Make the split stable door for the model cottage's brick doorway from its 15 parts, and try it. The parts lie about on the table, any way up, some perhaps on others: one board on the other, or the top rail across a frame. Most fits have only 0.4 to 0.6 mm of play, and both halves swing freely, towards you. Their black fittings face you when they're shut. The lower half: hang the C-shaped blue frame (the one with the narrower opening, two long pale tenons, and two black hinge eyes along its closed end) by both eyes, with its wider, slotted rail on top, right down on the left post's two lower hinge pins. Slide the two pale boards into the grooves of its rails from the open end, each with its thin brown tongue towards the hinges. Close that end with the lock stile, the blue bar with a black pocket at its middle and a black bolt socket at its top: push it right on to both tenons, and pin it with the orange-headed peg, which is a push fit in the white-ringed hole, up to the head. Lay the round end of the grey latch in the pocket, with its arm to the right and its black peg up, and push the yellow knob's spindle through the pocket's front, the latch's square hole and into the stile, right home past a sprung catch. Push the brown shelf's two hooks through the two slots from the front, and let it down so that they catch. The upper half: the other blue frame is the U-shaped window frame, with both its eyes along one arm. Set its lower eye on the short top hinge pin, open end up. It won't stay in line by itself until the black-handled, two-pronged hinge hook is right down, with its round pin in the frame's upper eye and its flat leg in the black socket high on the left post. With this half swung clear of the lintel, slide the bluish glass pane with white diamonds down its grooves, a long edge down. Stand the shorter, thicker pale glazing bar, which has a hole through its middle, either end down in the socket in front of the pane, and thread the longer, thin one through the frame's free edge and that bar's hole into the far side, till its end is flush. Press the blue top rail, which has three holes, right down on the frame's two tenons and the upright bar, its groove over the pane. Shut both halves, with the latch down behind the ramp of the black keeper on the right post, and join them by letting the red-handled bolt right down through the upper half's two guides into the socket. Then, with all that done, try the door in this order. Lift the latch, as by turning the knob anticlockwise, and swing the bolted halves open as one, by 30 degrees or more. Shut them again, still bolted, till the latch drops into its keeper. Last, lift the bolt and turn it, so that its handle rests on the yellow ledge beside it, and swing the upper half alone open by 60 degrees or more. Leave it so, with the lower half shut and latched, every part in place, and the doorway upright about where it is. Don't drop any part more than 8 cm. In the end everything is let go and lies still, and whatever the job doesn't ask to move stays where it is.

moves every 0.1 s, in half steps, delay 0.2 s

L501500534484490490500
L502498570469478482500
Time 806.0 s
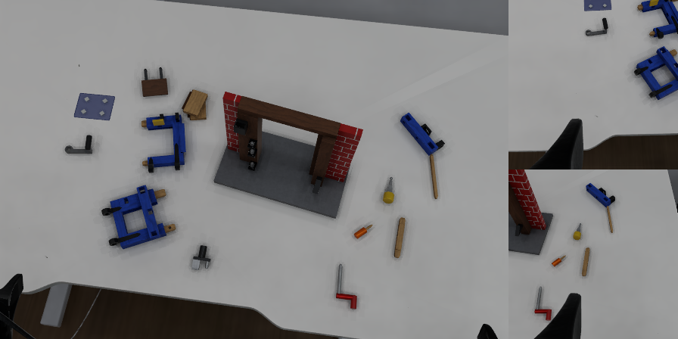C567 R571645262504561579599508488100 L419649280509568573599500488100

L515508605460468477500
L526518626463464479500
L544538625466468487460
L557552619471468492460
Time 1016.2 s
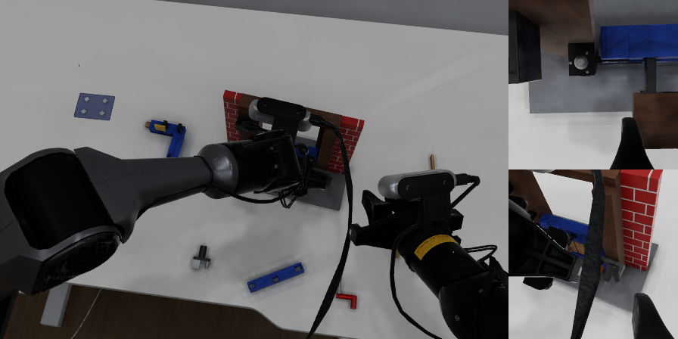C567 R540673312473560575596519519027 L506697331507594533597502476045

L507498523
L505498522
L504498512
L501500504
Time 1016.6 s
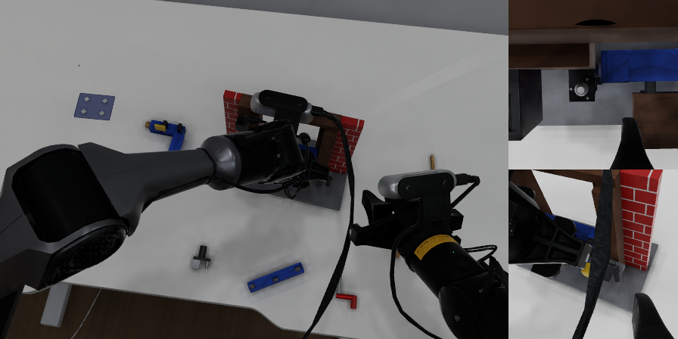C567 R540673312473560575596519519027 L507697335507594533597501477045

hold
hold
L498506500
L498514500
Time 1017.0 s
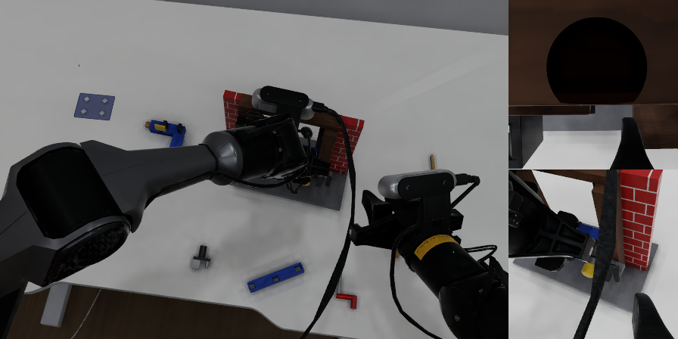C567 R540673312473560575596519519027 L507697336506594533597501477045

L498512498
L500510498
L498508500
L498506500
L498506500
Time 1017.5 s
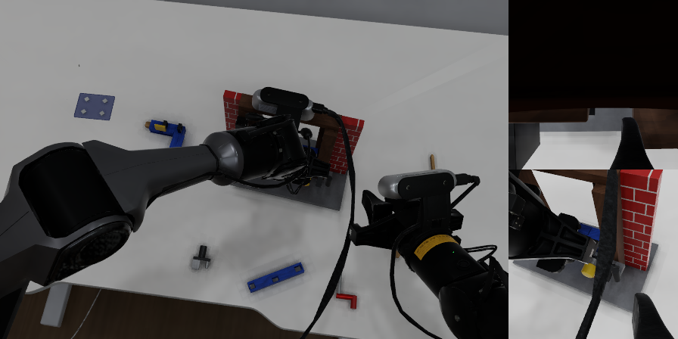C567 R540673312473560575596519519027 L507698336506594532597501477045

L498506498
L498506498
L498504498
L498504498
L498504498
L498504498
L498504498
hold
L498502498498500500514
L500502500498500500512
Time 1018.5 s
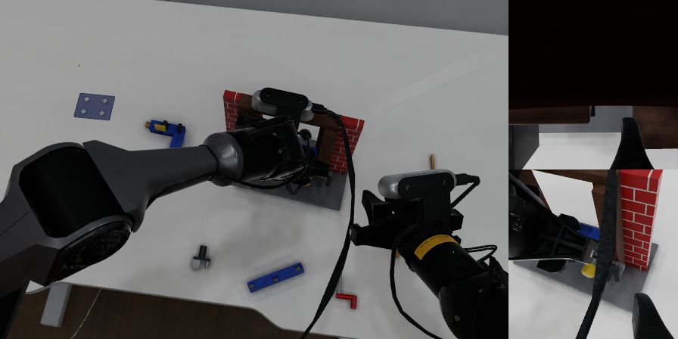C567 R540673312473560575596519519027 L507698336507594533597501477045

L500502500498500500507
hold
L504494499
L504494499
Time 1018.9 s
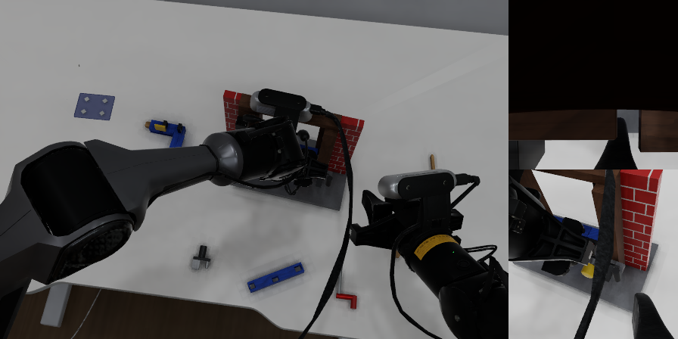C567 R540673312473560575596519519027 L506700336506595532597502478056

L501478494
L501460490
L500446486502500500500
L500440482
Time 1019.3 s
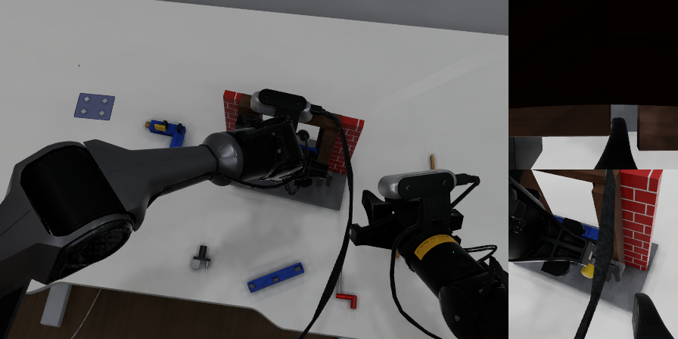C567 R540673312473560575596519519027 L506698336507595532597501478056

L500456484
L498476488
L499488494
L499492494
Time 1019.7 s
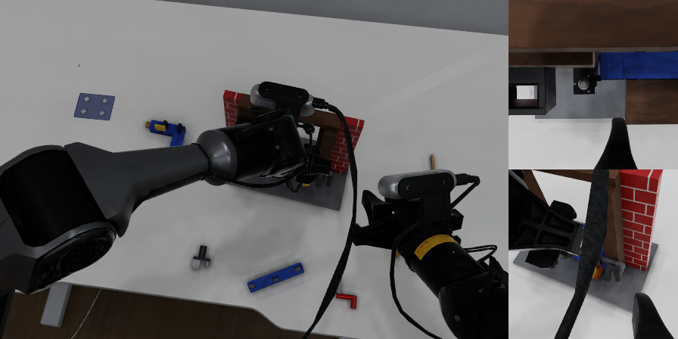C567 R540673312473560575596519519027 L506691334507594533597501478056

L499492494
L499494496
L499494496
L500496498
hold
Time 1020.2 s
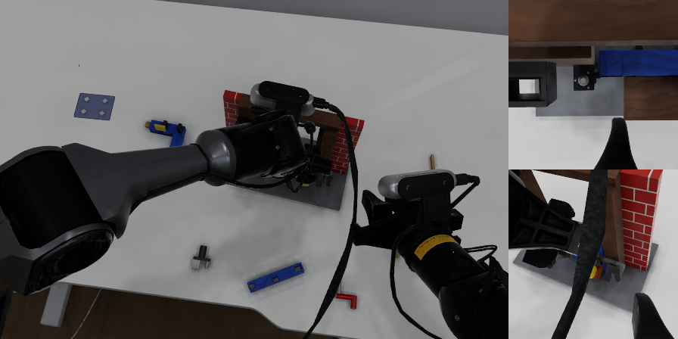C567 R540673312473560575596519519027 L506691334507594533597501478056

hold
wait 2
L464498499494484497500
L429496500487466494500
L395498498481446491500
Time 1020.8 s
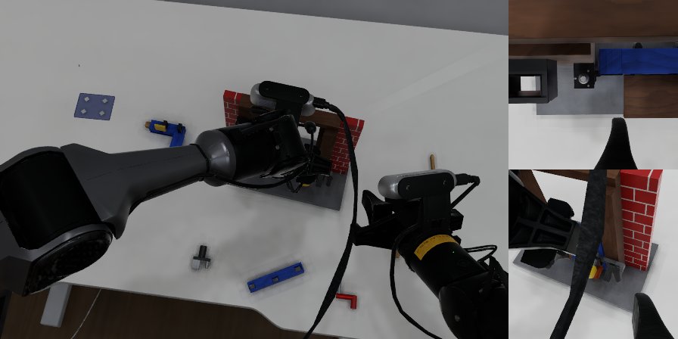C567 R540673312473560575596519519027 L506690333506594532597501478056

L375500499478434487500
L379508501476428485479
L392514505476426485479
L407520511477426483490
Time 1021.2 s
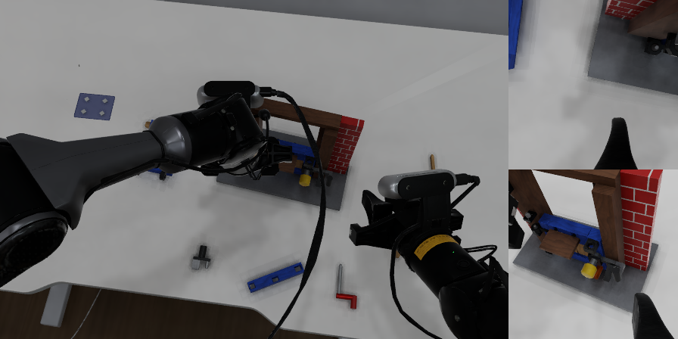C567 R540673312473560575596519519027 L488690332502597523600497505051

L415522512479426483500
L421522511480424485500
L425522512482424484500
L431524516482424484500
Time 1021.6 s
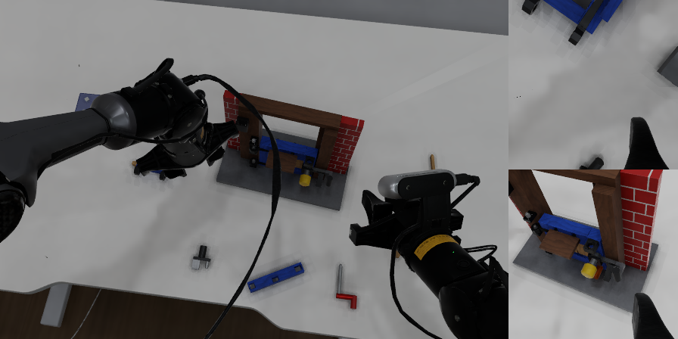C567 R540673312473560575596519519027 L471692332502599511589493545035

L434528517482424484500
L441534528482424484500
L447542538482424486500
L455554543482428486500
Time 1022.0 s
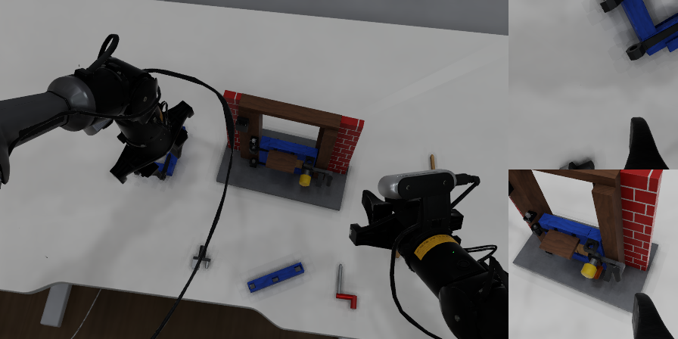C567 R540673312473560575596519519027 L460695334508600502562494578035

L460556550484432488500
L479556539493456491500
L495554525497474494500
L504538514502490498500
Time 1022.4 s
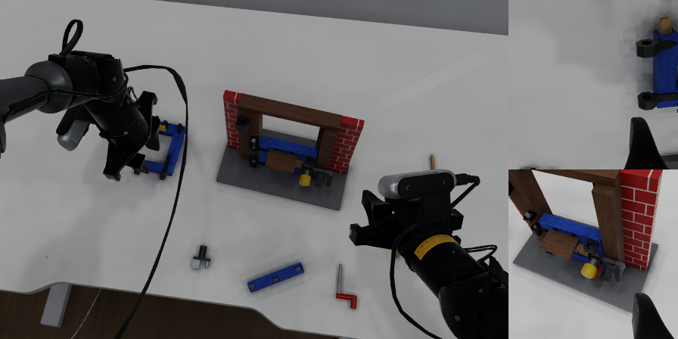C567 R540673312473560575596519519027 L452704339515599495526501597035

L504522512502494500500
L501512508
L499510506
L499508506
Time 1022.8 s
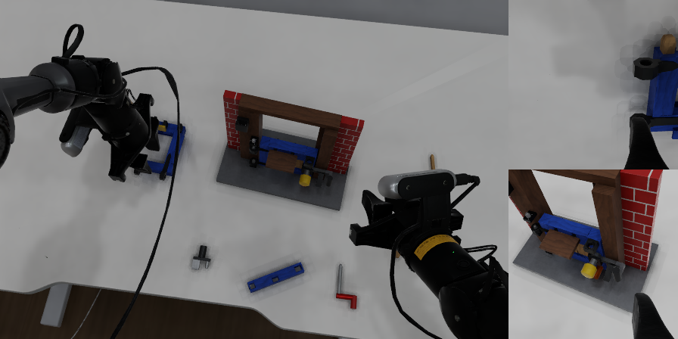C567 R540673312473560575596519519027 L452708340516599496523500597035

L501508506
L501506506
L501504506
L501502504
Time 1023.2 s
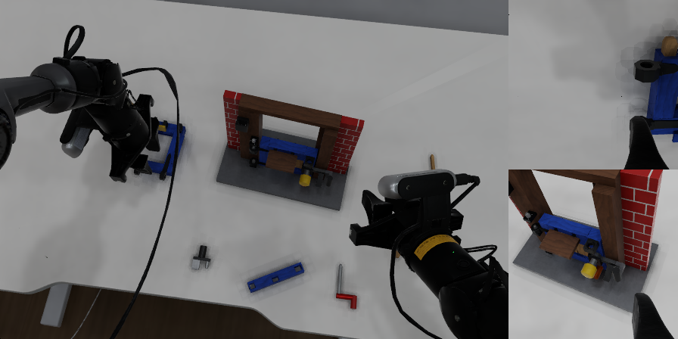C567 R540673312473560575596519519027 L452709340516599496522500598035

hold
hold
hold
hold
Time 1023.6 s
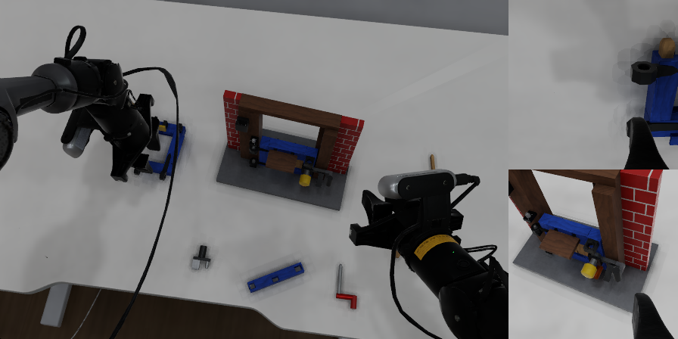C567 R540673312473560575596519519027 L452709341516599497522500598035

L502514502
L504528501
L506538501
L510540499
L510536499
L508530499
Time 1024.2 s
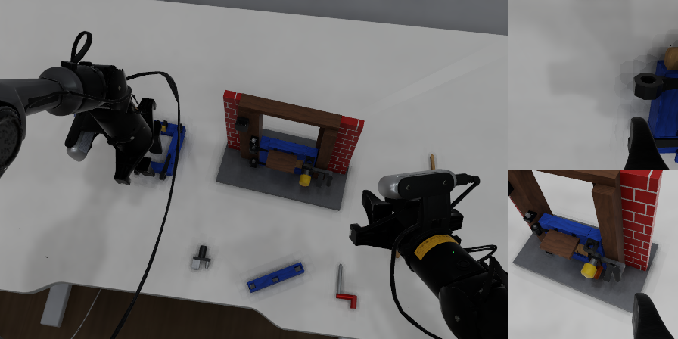C567 R540673312473560575596519519027 L453715341515599496521500598035

L506518499
L504508499
L504502497500500498471
L502500498500500498471
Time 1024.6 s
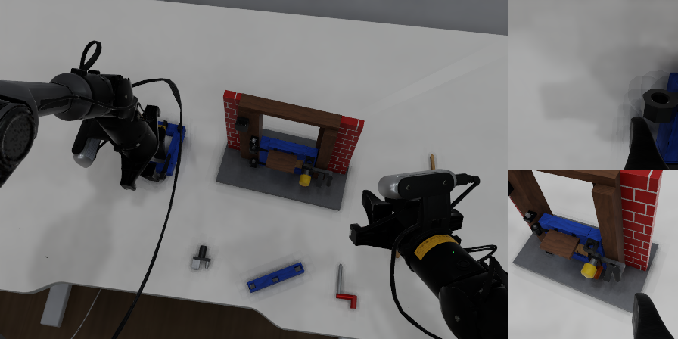C567 R540673312473560575596519519027 L453718341515599497520500598035

L502500498500502500485
L500500498500502500493
L500500498500502500493
L500500498500500500493
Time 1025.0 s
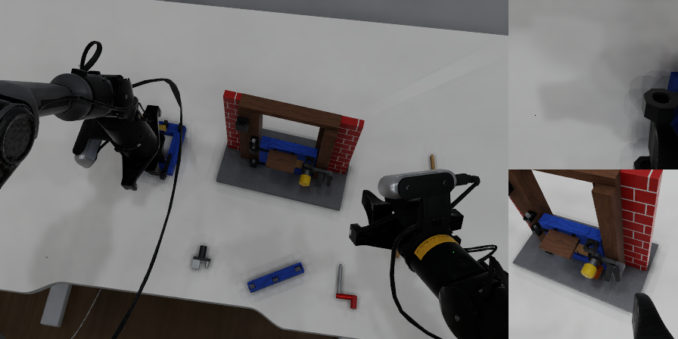C567 R540673312473560575596519519027 L454718341516599497520500598014

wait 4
L500484498
L500468498
L500454498
L500448498
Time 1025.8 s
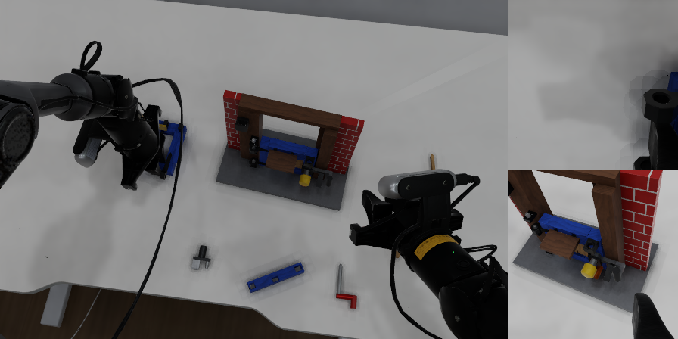C567 R540673312473560575596519519027 L454718341516599497521499598014

L497464496
L497478496
L498488500
L498490500
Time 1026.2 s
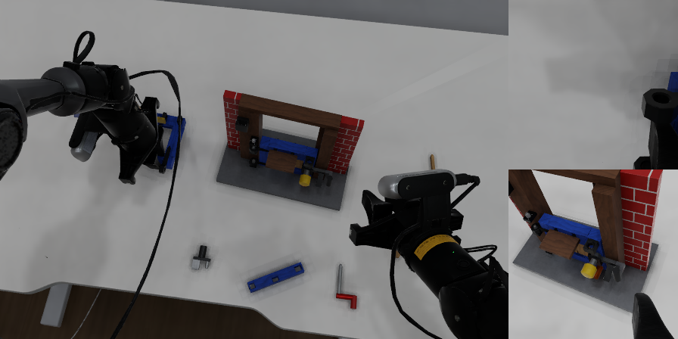C567 R540673312473560575596519519027 L454712341517599497520499598014

L496490501
L496490503
L498492502
L498496502
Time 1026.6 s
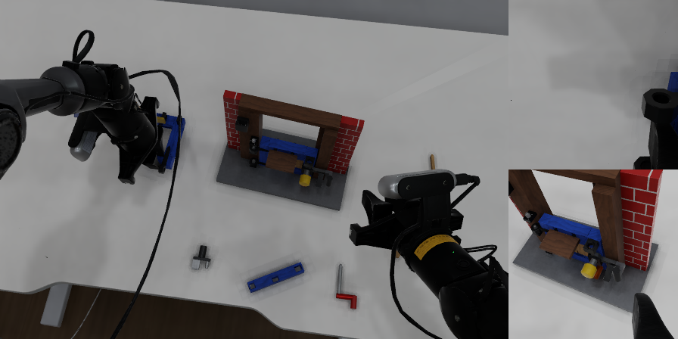C567 R540673312473560575596519519027 L454711341517599497520500598014

L501496504
L501498504
hold
hold
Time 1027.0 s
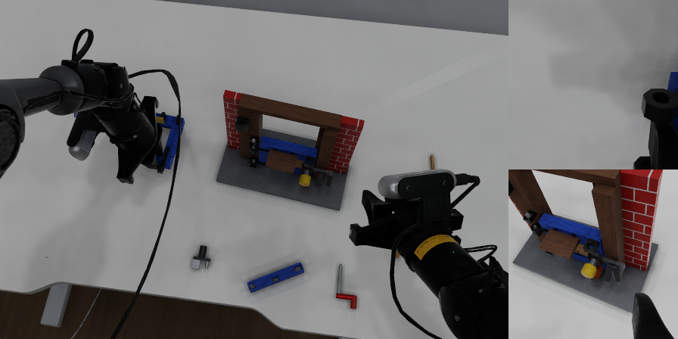C567 R540673312473560575596519519027 L454711341516599497520500598014

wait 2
R467500493494502517500 L500480500
R431500483487506534500 L500458498
R397500468477510554500 L508456487501524496490
R381498460472514562500 L517466473503546492490
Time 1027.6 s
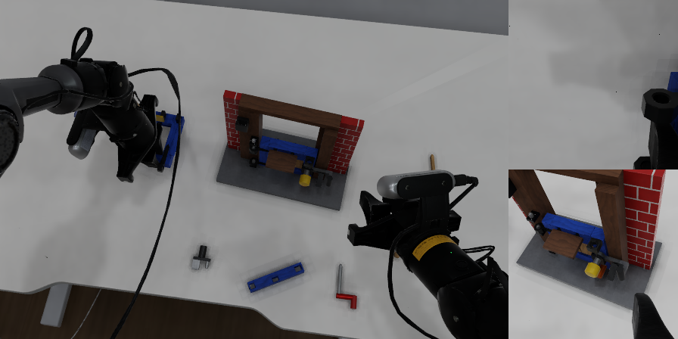C567 R538673312471560574596523518027 L454709341516599497520500598014

R378498448467516565500 L525482464504568487490
R379498442462518564500 L528494454504576485490
R388498437460518560500 L529500448504578483490
R396498434459516556500 L529500448504578483490
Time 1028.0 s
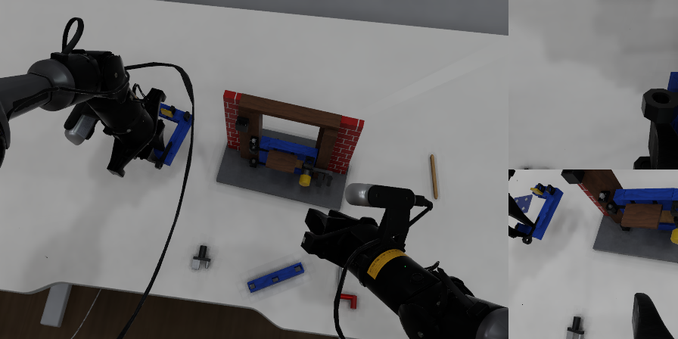C567 R519674304456561566584554506027 L456703339520598496544495590014

R416502447468514543500 L529500449507578481490
R430506463474510532500 L530498451509576481490
R449514493485508520500 L530498451511576478490
R459518514493504511500 L530498451511576478490
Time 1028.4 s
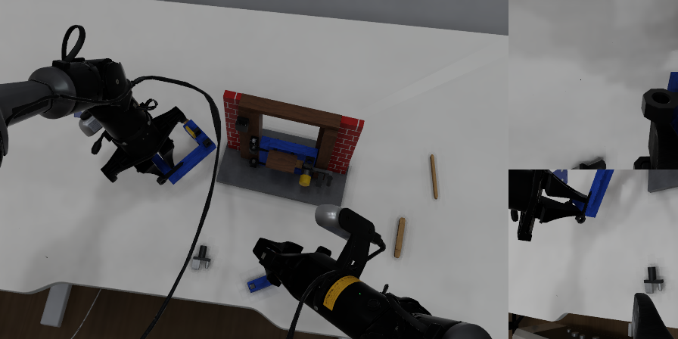C567 R502676293443560556564575484027 L461702333526596490580484558014

R474512516 L530496451513576476490
R485502508 L528496452515576476490
R495496505 L528494452517574473490
R497496505 L528494454517572473490
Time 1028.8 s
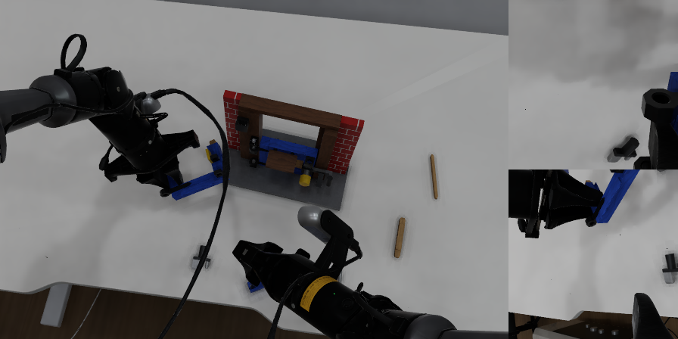C567 R497679294442560555560577479027 L465701327532593485594470519014

R497496505 L528494454518572473490
R498496502 L526492454518572471490
R498496502 L526492454520572471490
L526492454522570471490
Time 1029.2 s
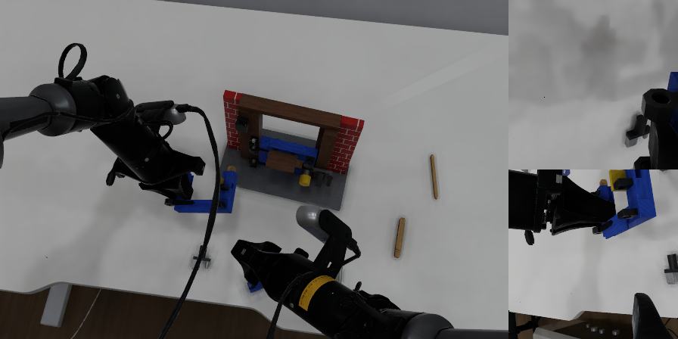C567 R497679294442560555560577480027 L469700323538591482589459482014

L526490454524570468490
L526490454526568468490
L522490457524564470490
L523492460524558470490
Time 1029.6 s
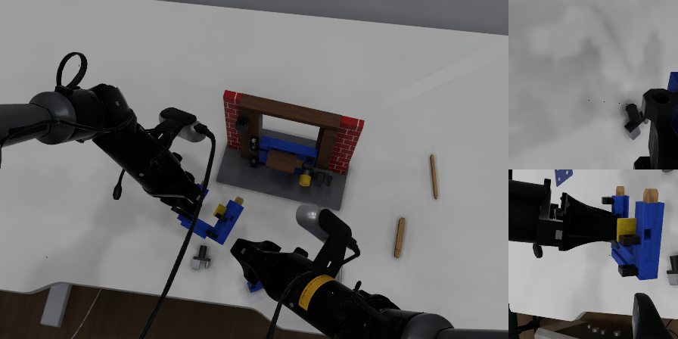C567 R497679295442559556560578480027 L474698317545587478563452439014

L514496470513538480490
L509498479505520489490
L504500483497506496490
L502500486
